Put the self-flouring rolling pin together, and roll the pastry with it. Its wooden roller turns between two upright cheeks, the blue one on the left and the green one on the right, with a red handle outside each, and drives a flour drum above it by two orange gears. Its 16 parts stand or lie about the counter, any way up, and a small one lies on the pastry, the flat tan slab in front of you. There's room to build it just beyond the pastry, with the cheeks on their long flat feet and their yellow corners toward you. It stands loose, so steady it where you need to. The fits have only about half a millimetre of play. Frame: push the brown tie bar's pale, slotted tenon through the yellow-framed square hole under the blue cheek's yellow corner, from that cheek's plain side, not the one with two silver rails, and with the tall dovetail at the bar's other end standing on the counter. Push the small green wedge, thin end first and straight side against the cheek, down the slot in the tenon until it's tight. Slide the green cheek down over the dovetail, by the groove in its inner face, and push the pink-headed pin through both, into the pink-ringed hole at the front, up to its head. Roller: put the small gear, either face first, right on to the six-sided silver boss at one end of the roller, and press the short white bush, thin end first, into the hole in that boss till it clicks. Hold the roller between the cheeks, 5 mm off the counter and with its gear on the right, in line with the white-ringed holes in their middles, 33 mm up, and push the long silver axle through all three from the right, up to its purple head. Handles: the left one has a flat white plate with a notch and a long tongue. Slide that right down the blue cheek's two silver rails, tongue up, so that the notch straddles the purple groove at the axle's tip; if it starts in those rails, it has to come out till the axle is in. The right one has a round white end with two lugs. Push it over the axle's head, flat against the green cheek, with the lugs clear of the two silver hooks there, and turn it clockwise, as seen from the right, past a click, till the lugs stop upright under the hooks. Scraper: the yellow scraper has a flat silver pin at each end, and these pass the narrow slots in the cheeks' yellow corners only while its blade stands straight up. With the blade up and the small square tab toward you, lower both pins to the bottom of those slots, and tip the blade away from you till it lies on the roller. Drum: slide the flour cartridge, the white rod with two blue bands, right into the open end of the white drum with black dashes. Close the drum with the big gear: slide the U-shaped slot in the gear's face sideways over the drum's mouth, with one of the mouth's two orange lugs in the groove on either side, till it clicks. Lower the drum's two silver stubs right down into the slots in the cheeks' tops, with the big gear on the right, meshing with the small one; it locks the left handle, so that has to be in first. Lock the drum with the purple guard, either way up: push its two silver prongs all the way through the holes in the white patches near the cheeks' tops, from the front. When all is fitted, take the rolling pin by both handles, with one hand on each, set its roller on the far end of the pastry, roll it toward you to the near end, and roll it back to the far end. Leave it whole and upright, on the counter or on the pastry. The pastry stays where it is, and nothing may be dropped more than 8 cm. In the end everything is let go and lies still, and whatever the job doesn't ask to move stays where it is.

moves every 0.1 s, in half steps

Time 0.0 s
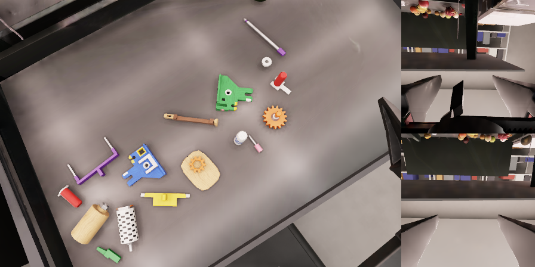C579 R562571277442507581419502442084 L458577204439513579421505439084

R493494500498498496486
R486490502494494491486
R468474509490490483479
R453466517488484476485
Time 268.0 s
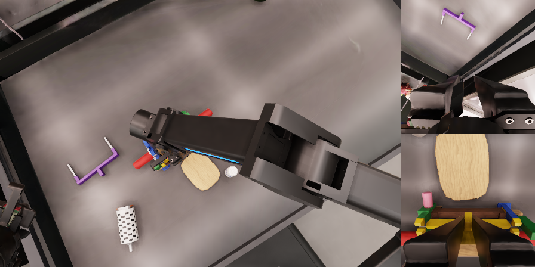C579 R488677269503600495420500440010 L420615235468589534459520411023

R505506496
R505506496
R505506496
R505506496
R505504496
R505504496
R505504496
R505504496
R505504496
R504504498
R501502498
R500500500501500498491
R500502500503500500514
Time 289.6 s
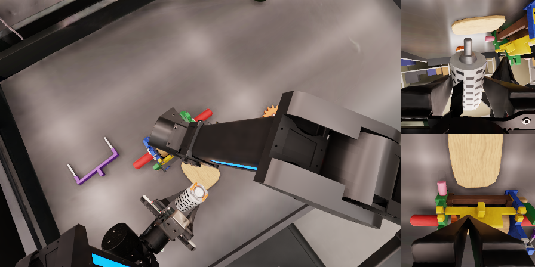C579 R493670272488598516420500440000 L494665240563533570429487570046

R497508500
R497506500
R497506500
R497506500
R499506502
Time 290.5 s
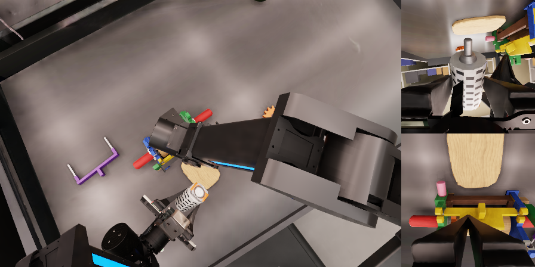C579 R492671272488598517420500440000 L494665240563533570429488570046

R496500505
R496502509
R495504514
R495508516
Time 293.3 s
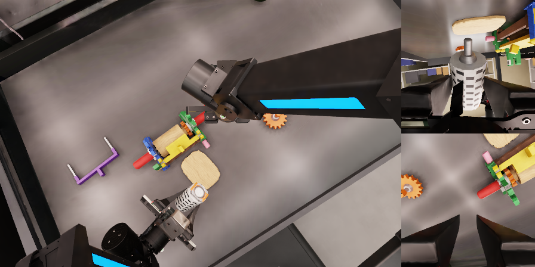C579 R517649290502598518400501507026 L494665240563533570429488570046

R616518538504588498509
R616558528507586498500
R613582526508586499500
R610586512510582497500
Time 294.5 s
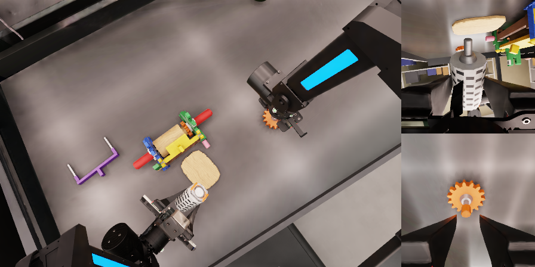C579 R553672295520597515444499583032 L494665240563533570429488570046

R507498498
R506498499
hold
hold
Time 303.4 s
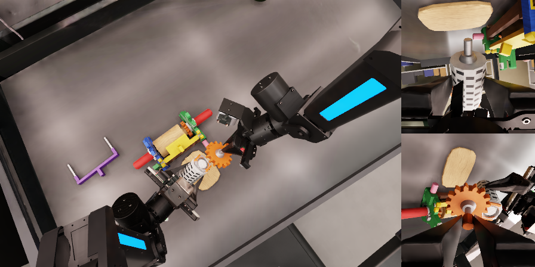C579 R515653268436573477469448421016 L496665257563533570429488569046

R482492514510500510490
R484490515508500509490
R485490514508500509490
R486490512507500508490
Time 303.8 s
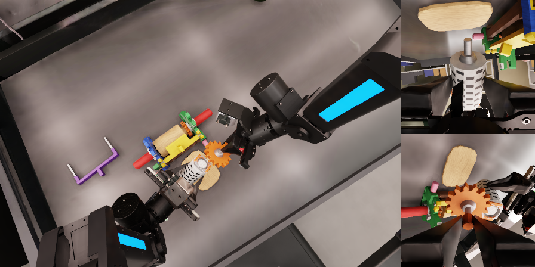C579 R514653269435573478470448420016 L496665257563533570429488569046

R486490512507500508490
R488492509506500505490
R492494507
R496498502
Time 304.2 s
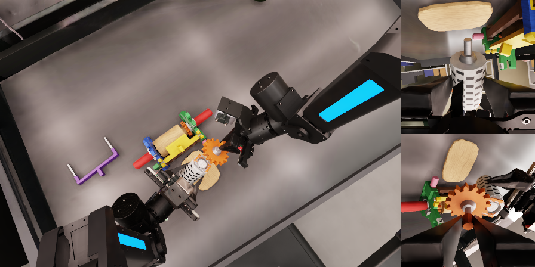C579 R513652270433572480471450419016 L496665257563533570429488569046

R496498502
hold
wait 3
R496498499
R492500497
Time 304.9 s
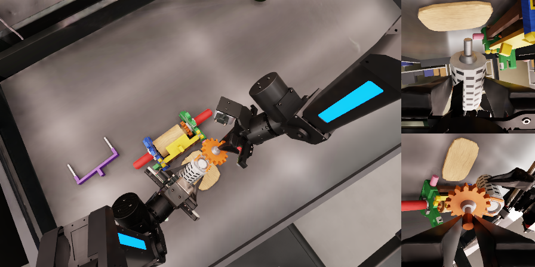C579 R512652270433572480471450418016 L496665257563533570429488569046

R491500496
R492500494
R492498494
R493496492
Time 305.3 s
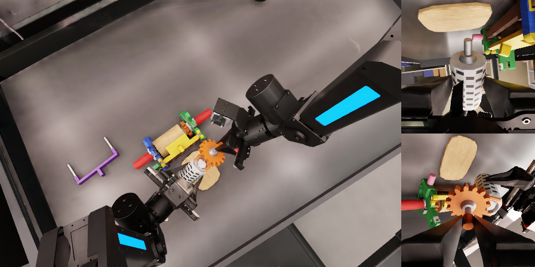C579 R511652269433572480471450418016 L496665257562534570429488569046

R494494491
R496496492
R496496492 L503498500
R498496493 L503498500
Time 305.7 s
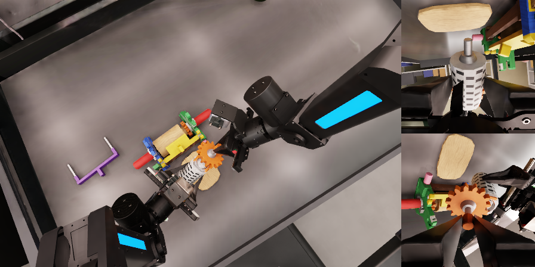C579 R510651268433572480471450418016 L496665257562534570428488569046

R495496494
R494494491
R493492490
R493492492
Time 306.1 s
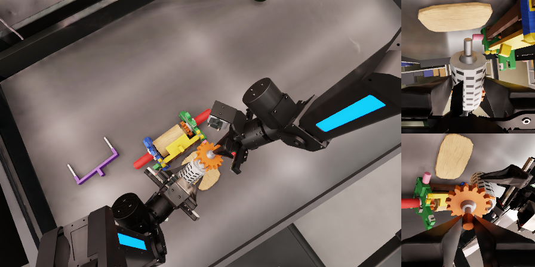C579 R509650267434572481470451418016 L496665257563534570429488569046

R493494492
R493494492
R493494492
R493494492
R493494492
R493494492
R493494492
R493494492499496504490
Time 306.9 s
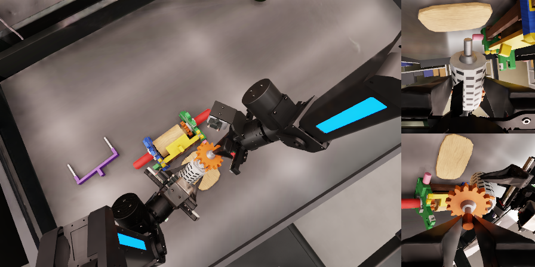C579 R509650267434573482468451418016 L496665257563534570429488569046

R495494494499496504490
R495494494
R495494494
R495496494
R494496495
R495496496
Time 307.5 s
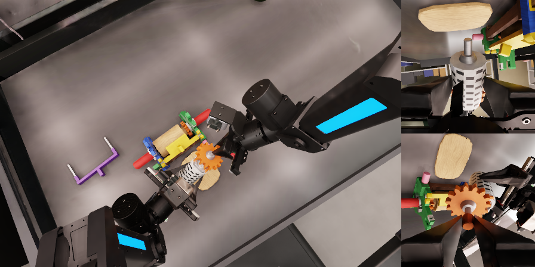C579 R508649266433571480471450418016 L496665257563534570429488569046

R496496495
R508508509502504494490
R510508510502504494490
R508508509502504494490
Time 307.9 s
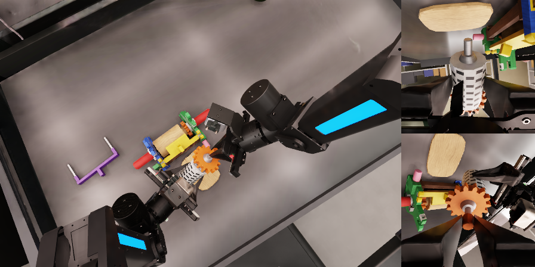C579 R507648265432570478473449418016 L496665257563534570429489569046

R505504504502504494490
R500500500502504494490
R494496495
R490490487
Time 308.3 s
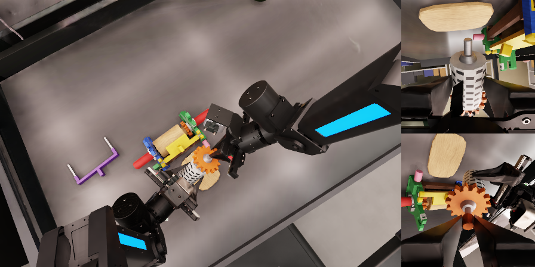C579 R507647264433572480471450418016 L496665257563534570429489569046

R488488486
R492492491
R497496498
R496496495
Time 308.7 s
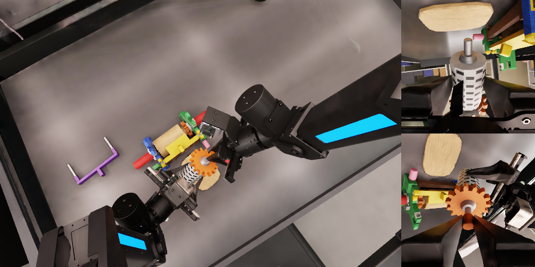C579 R505646263434572480471451418016 L496665257563534570429489569046

R496496495
R496498495
R496498495
R498498496
R496498495
R496498495
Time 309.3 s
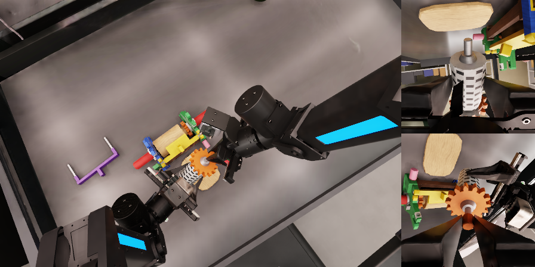C579 R505646263434573481470451418016 L496665257563534570429489569046

R497498498
R498498496
R498498496
R498498496
R497498498
R497498498
R498498496
R498500499
R500500500500500500490
R500500500500500500531
R500500500500500500531
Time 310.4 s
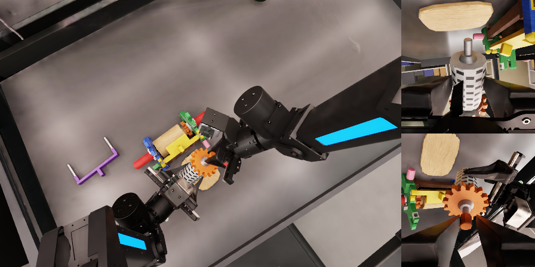C579 R505646262433572480471450418023 L496665257563533570429489569046

R502504504501502498523
R511510516505506494505 L493502500
R511510518505506494500 L492502501
R511510516505504494500 L492502501
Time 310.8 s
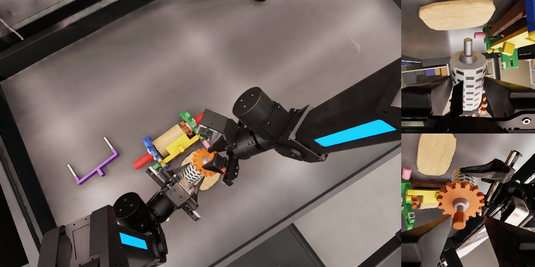C579 R504645261433571479472449418046 L497665257564533570430488570046

R508508509 L493502500
R511498506 L496502499
R514490505
R522478514
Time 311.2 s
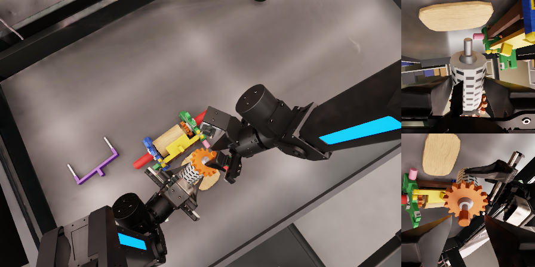C579 R506644263434573481470451418046 L496665256563533570429488569046

R529470519503502500500
R530468544506510495500
R529468566512516491500
R534468599516526485500
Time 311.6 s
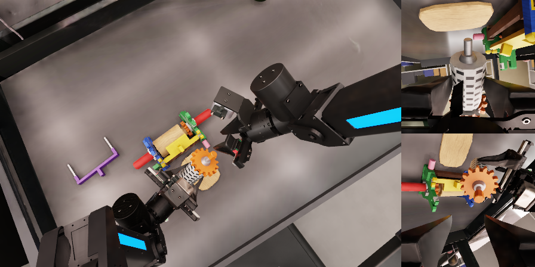C579 R511637273435576491461456419046 L496665256563534570429488569046

R535468618519532481500
R546464623520534480500
R554460619519534477500
R564454615518536476500 L495492514496500502490
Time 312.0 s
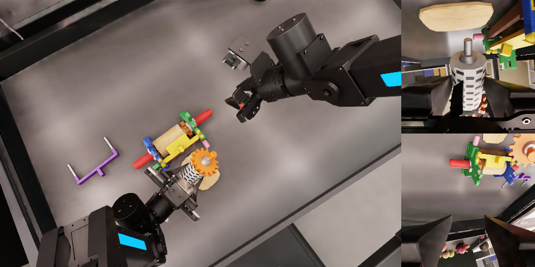C579 R519629297445582515439473426046 L496665257563534570429489569046

R571450609518536476500 L488484526494498505490
R581446599515536476500 L477462548486496509490
R586442593513534475500 L474448558478496513490
R583444579512532477500 L472446561473496517490
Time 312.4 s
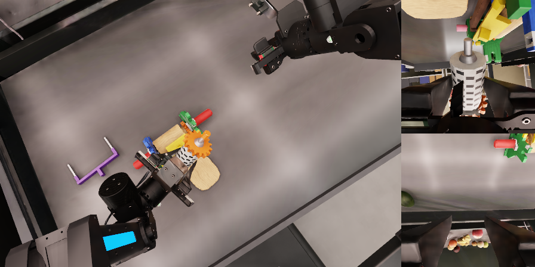C579 R534618317464586535420491440046 L491656267558544569427490568046

R583446566511530478500 L474456555467498518490
R564460545506522485500 L476482547460500520490
R546470529506514489500 L474498543456500522490
R522486511502506494500 L477504531455504524490
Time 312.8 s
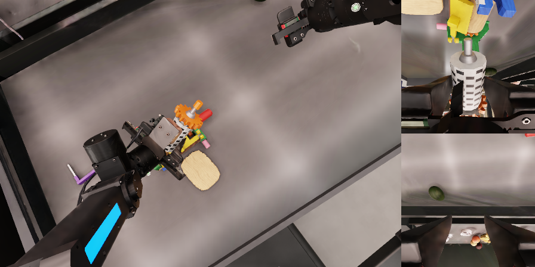C579 R544611324476587543413501450046 L485650278550563559427494568046

R508494506 L479500522455508524490
R502496504 L482494511454512526490
R500496503 L484496498451514526490
R500496503 L489516472447518528490
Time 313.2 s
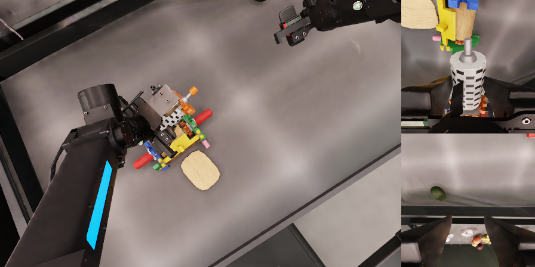C579 R545611324477587543413502451046 L479647284538586535432500573046

R499496504 L491530458445522527490
R500496503 L495550456455520521490
L496560458465518514490
L501564468478512506490
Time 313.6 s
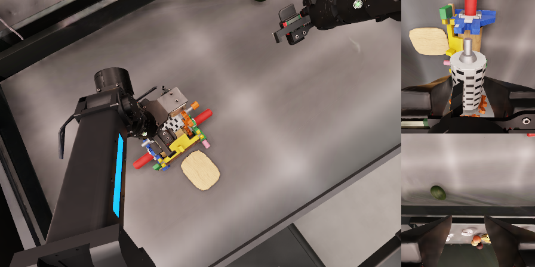C579 R545610325477587543413502451046 L477656280528595510439510579046

L501560478488506503490
L503542490494504501490
L504528495
L504512498
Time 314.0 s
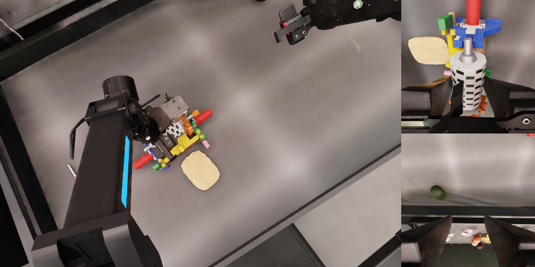C579 R545610325477587543413502451046 L477663278527596507440512579046

L504506495
L505504494
L505504494
L505504494
L505504494
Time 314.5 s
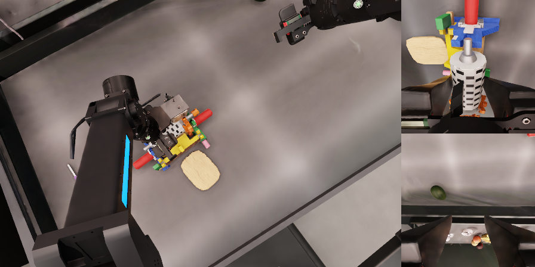C579 R545610325477587543413502451046 L477663279527596507440511579046

L505504494
L502504494
L501502496
hold
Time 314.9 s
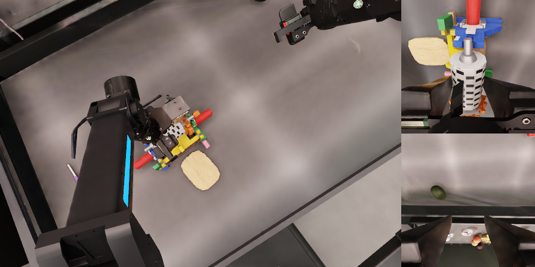C579 R545610325477587543413502451046 L478663278528596506441512580046

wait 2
L500502500
L500504500500498497490
L502506501
L502508501
L502508501
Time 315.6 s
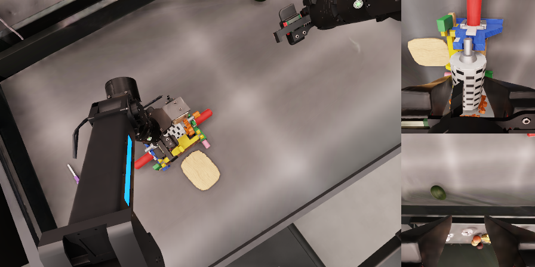C579 R545610325477587543413502451046 L478665278528596505441513580046

L500506503
L500506503
L500506503
L500508503
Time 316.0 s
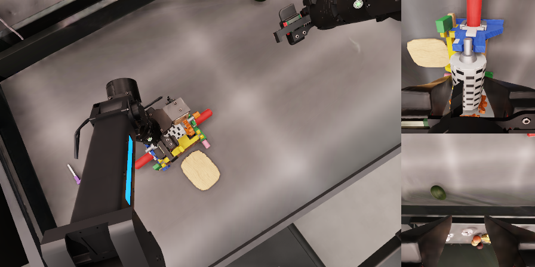C579 R545610325477587543413502451046 L478666278528596505441513580046

L500510503
L502510501
L502508501
L502504501
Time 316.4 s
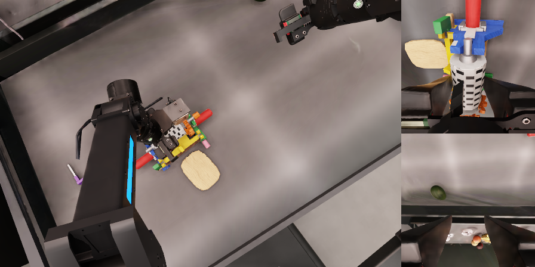C579 R545610325477587543413502451046 L478667278528596506441512579046

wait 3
L502504501
L502506501
L502510501
L502510501
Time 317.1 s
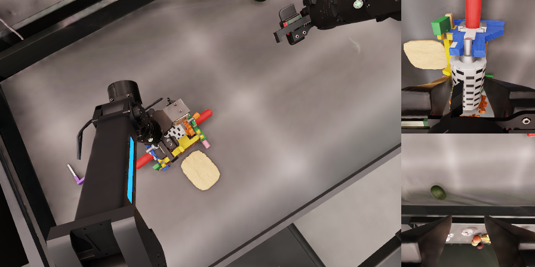C579 R545610325477587543413502451046 L478669278528596506440513579046

L502512501
L502512501
L500510500
L500508500
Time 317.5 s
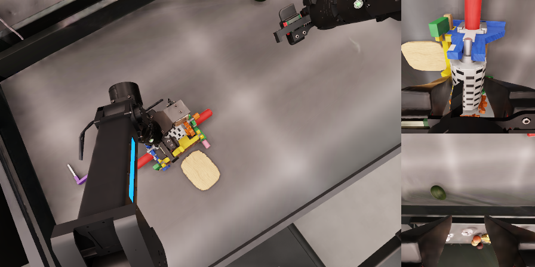C579 R545610325477587543413502451046 L478671278528596506440513579046

L500506500
L500506500
L500506500
L501506498
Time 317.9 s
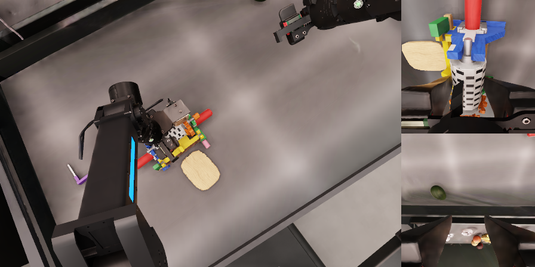C579 R545610325477587543413502451046 L478671278528596506440513579046

L501506498
L500506500
L500506500
L500504500
L500504500
L500504500
L500504500
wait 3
L500502500502500501532
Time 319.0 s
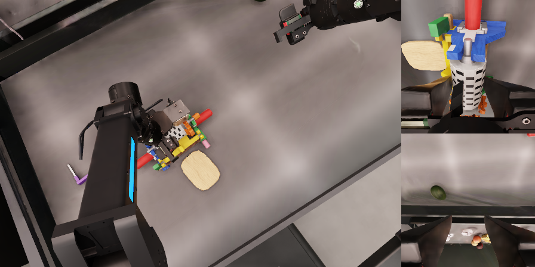C579 R545610325477587543413502451046 L478671278529595506440513579048

L500502500502500501532
L498500499499500502526
L498490499499500502506
L498492496
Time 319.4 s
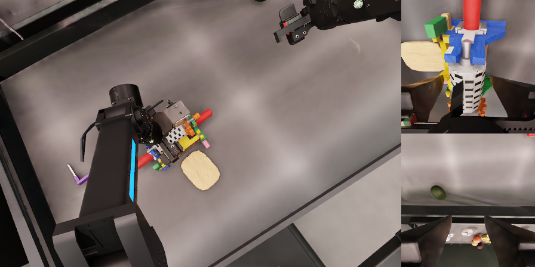C579 R545610325477587543413502451046 L478672278529595507440513579076

L500494497
L498492503
L496486502
L494482498
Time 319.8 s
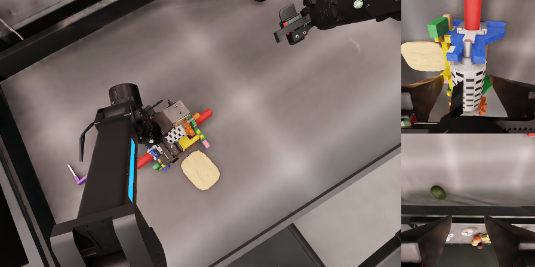C579 R545610325477587543413502451046 L478671278529596507440512579076

L488466499
L482454497
L464452491498486503488
L452456487494474505488
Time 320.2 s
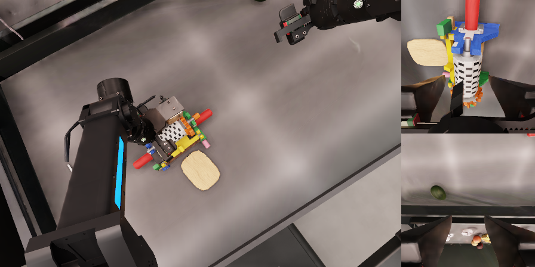C579 R545610325477587543413502451046 L475663278528596507438512578071

L429470482491450508482
L415480474490432510487
L403490470490418513481
L400494471492412514486
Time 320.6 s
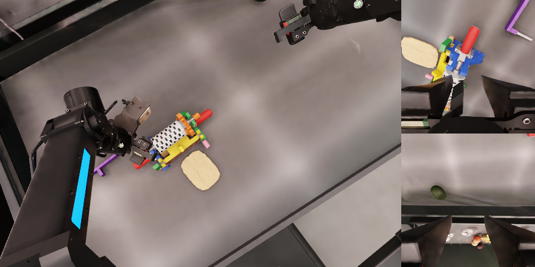C579 R545610325477587543413502451046 L458659271517598509410512541043

L402514468495408514481
L403532466496408512487
L405560460499408512494
L406582456500408513500
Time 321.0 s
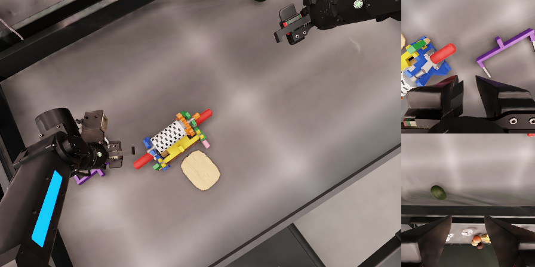C579 R545610325477587543413502451046 L441665264503599512401505485028

L418590447502414511500
L425582447502418511500
L442556464504438511500
L459540475504456508500
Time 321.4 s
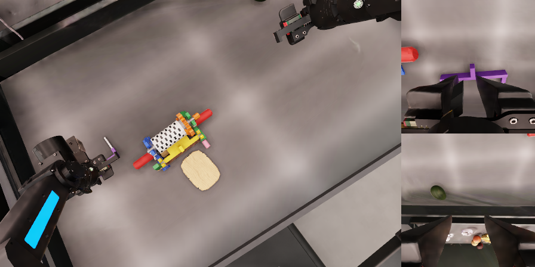C579 R545610325477587543413502451046 L429679254492599511418500443028

L480520490504478505500
L491510496502490504500
L494506498
L494504498
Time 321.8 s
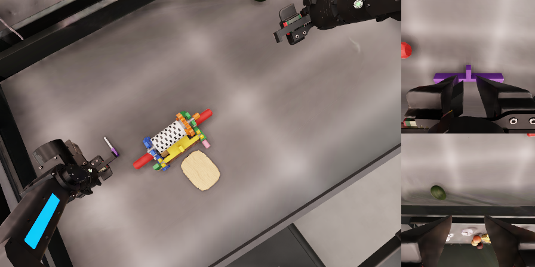C579 R545610325477587543413502451046 L428680254491599512422500438028

L494504498
L494504498
L497504498
L498504496
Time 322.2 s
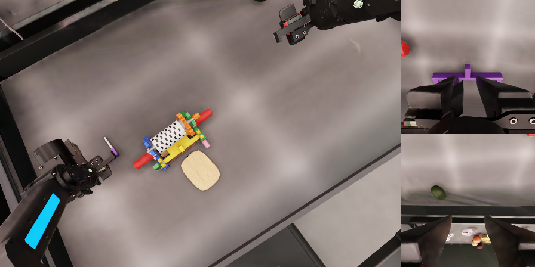C579 R545610325477587543413502451046 L427680254490599512422499437028

L500502497
hold
hold
L499508502
L502516504500502500500
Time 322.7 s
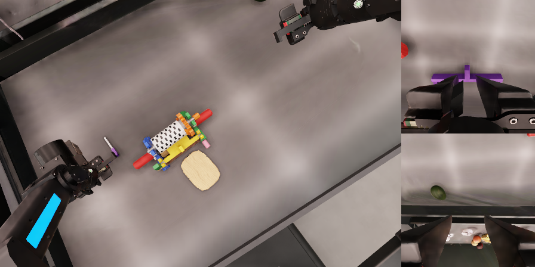C579 R545610325477587543413502451046 L427682254490599512422499437028

L499526504
L497530508
L497528508
L498524506
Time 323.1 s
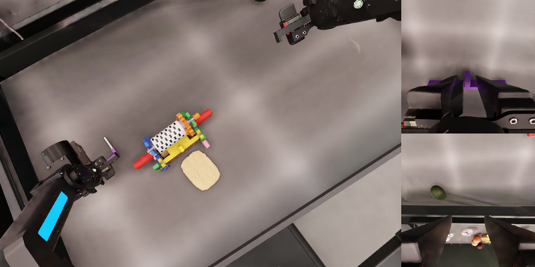C579 R545610325477587543413502451046 L427688254490599512422499437028

L499516504
L499510502
L498502503
L500500503
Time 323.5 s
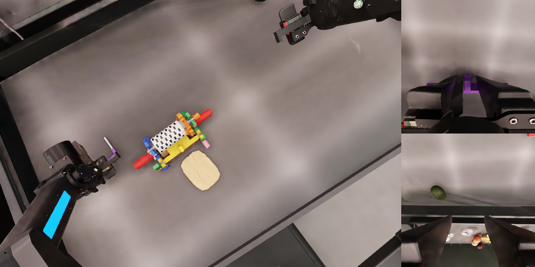C579 R545610325477587543413502451046 L427690255490599512422499437028

L500498503
hold
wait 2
L501500498498502499472
L502500501498502499472
